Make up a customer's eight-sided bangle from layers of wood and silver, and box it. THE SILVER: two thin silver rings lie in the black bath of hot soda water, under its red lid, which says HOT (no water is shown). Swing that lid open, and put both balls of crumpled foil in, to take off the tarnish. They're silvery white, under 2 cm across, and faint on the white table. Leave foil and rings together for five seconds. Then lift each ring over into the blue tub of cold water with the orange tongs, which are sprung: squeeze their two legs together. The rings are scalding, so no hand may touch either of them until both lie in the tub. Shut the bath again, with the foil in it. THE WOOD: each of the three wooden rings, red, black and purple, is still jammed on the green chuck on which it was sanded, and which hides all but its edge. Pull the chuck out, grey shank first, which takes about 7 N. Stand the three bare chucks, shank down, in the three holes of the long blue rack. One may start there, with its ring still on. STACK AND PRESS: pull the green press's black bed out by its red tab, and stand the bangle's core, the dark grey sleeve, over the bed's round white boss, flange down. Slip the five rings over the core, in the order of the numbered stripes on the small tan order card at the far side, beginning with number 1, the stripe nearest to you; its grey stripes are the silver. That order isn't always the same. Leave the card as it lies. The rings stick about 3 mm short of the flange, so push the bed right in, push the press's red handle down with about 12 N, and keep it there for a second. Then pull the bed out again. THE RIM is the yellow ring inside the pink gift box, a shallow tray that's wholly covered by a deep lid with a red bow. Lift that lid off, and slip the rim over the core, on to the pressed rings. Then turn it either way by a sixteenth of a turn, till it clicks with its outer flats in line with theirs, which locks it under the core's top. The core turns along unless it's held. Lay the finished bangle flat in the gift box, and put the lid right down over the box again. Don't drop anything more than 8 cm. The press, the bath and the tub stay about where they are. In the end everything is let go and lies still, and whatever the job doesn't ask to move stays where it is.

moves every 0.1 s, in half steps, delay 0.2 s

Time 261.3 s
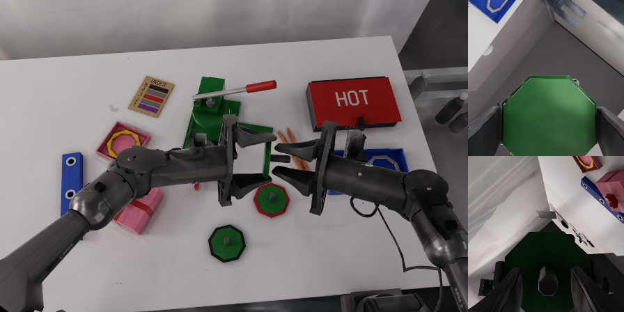C565 R520643316410524538494577436036 L518644317593528523507424564068

hold
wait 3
R530506500507506492500
R560512500513512485500
R564514499515512481500
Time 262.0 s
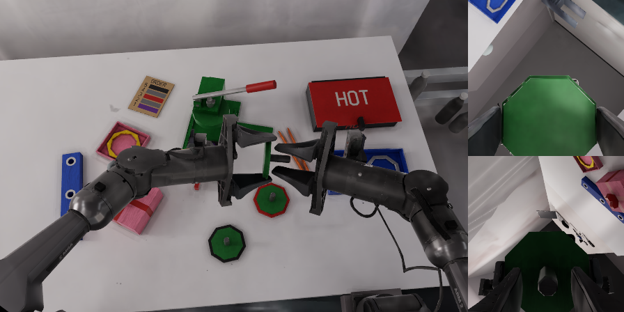C565 R521643316411523539493577437036 L518644317593528523507424564068

R558528500520506471500
R554540506523504464500
R551550510523502458540
R549554512522500453540
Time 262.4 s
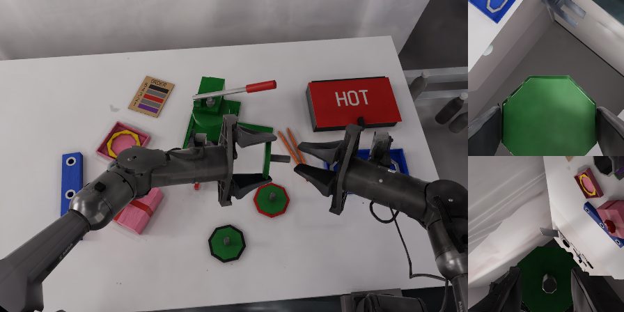C565 R531645318417528548496584445036 L518644317593528523507424564068

R545550513519498457540 L470506500504500504490
R541546515515498461523 L440512501507498509490
R539542517513498465510 L418516500511498511490
R529534512508498475500 L436510493511502509490
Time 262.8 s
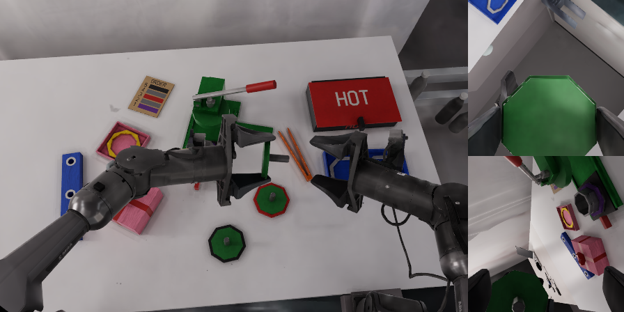C565 R539652319424539552516589457086 L516645317593528524507424564068

R535536515508496471500 L439516485519502515490
R541544519509494467500 L433524483524500524490
R539540519506494468500 L441524482522500522490
R543542521509492465500 L435530483526498526490
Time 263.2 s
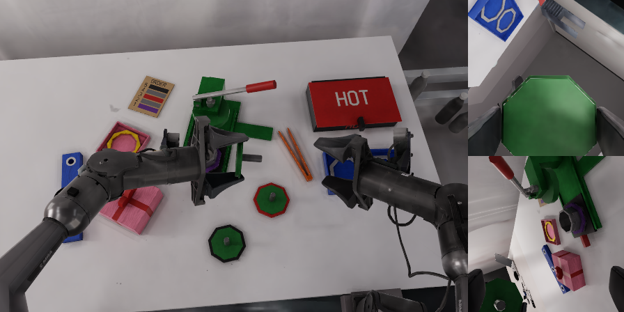C565 R543656320429546554530588464092 L505647318591532528510420560068

R548544524511488461500 L429536485528496530490
R541536521509490467500 L443528488524498526490
R543538521509488465500 L439532489524496528490
R548542524507486462500 L431536489526494532490
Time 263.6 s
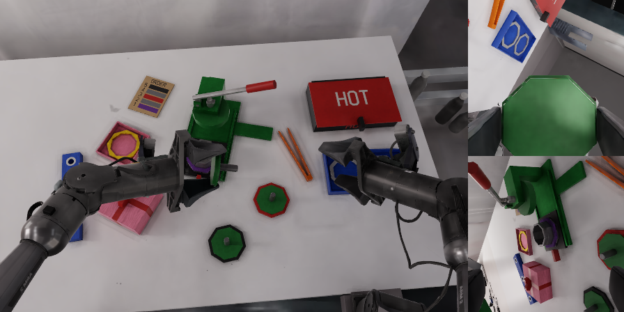C565 R549663323435555552547583470092 L494652316585540534520415549068

R541534521506488468500 L442530492522496528490
R545536521507486466500 L438532491524496530490
R549540522507482464500 L430536491526494534490
R541534519504484470500 L442530492520496528490
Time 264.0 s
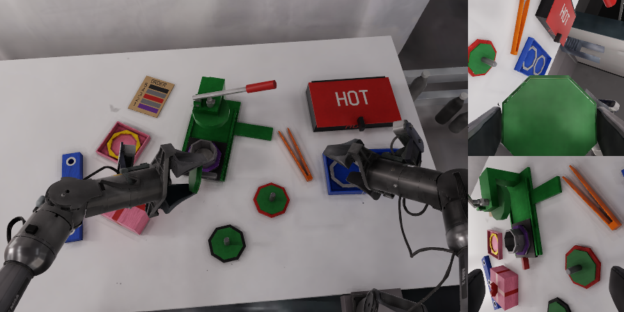C565 R554669325441564550562575477092 L485656314578547541532414540068

R543536519504482468500 L436532493520496532490
R547540522505478464500 L428536493521494536490
R541534519504482470500 L440530492518496531490
R545536519504480470500 L436534491518496533490
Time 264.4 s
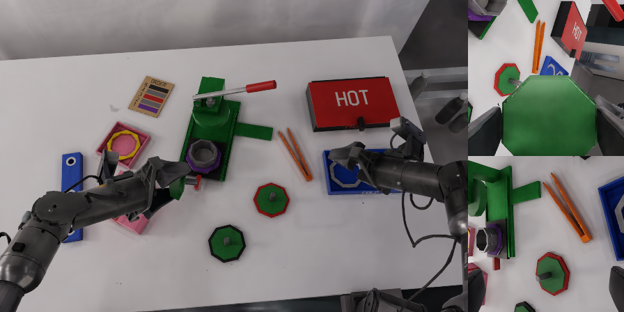C565 R560674327447571546575565486092 L476661313570554548543416531068

R549538520504476468500 L429536491519496538490
R541532519504480472500 L438532491516496531490
R543534519502478470500 L434534491515496535490
R547538520502474468500 L427536490515496539490
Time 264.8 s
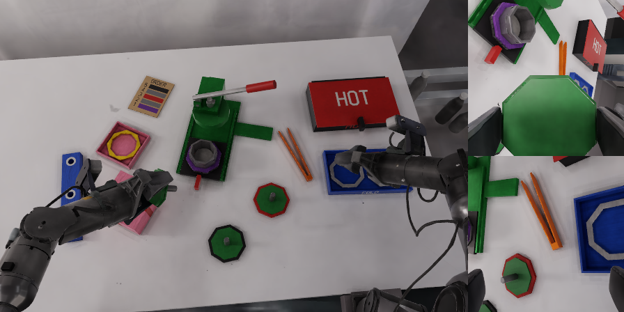C565 R566680329452577542584553498092 L466666311559560554557422525068

R541532519502478472500 L436530493512496533490
R543534519502476472500 L432534491509496535490
R545536519502474472500 L427538490509496539490
R541532517502476476500 L434532491507496535490
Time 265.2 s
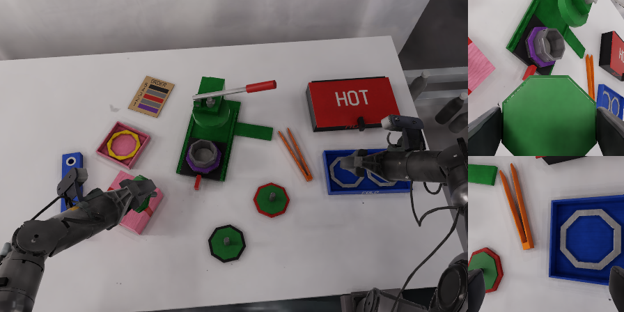C565 R571685331458583537590541510092 L456671310547565559569431521068

R541534517502474474500 L430534491505498538490
R545536519502472472500 L425536488503498540490
R541532519502476476500 L431534489501498536490
R541532519502474476500 L429536489499498538490
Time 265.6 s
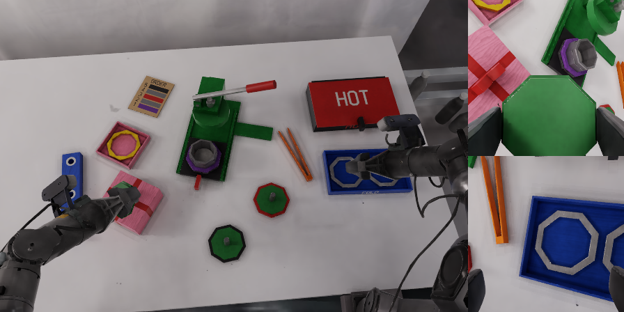C565 R576690333463587532592531524092 L446676309534571562580443521068

R543534519502472474500 L423538488495500540490
R541530517502474476500 L427534488495500536490
R543532517502472476500 L425538486491502535490
R545534517500470476500 L421542486485504535490
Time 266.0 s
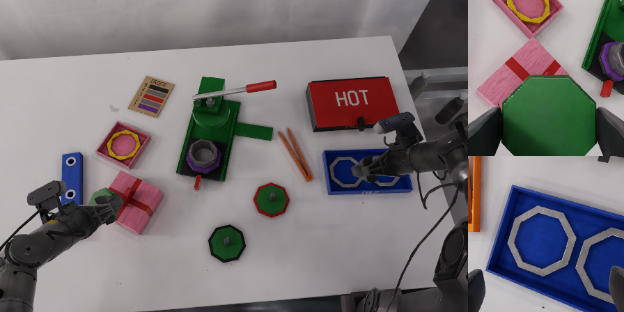C565 R581695335468591528590520538092 L435681307520576562589460521068

R541532517500472478500 L425542486483504533490
R541532517500472478500 L423544486482506533490
R541532519502472478500 L421542486482506531490
R541530519502472478500 L423538488482506529490
